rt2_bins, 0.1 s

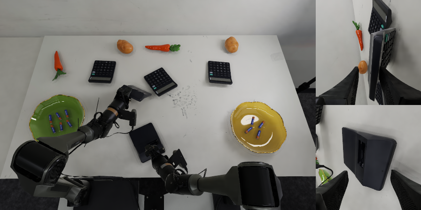R 136 14 45, 55 38 -74, -60 -44 -67, 74. L 389 117 122, 84 -38 -38, -35 14 -92, 33. Camera 5 -5 857, 41 -1 -91, -1 -100 0

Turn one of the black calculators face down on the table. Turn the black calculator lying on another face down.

0 129 128 128 128 128 127 65 125 129 125 130 132 128 118
